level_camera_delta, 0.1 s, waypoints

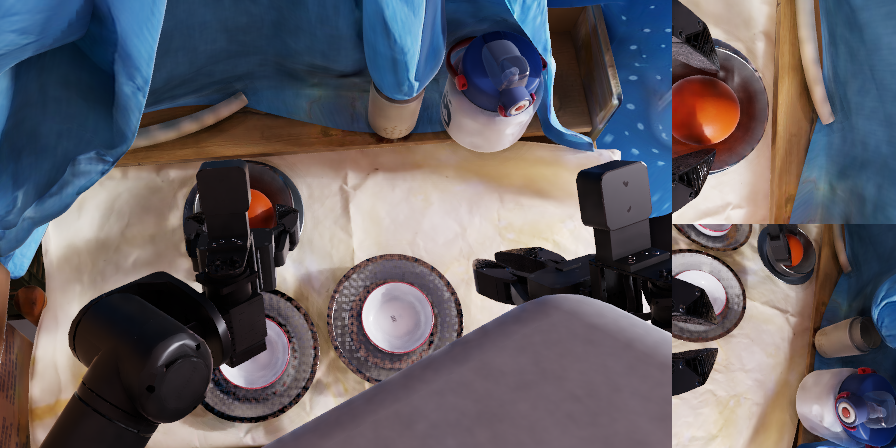R 165 732 224, -36 80 48, 91 20 36, 22. L -114 841 326, -6 71 70, 100 1 7, 75. Camera 887, 0 94 34, 100 0 0

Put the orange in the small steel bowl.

R500500500500500500500 L505466497501500499499
